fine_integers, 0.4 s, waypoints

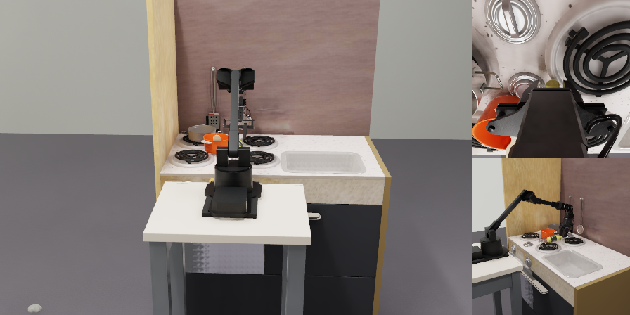R 422 13 33, -25 0 -97, 0 -100 0, 30. Camera -1419 -101 623, 94 6 -34, 7 -100 0
42187,1340,3309,31147,-73,-3888,2970

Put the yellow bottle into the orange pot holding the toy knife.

42024,1259,2412,31166,-69,-3868,2805
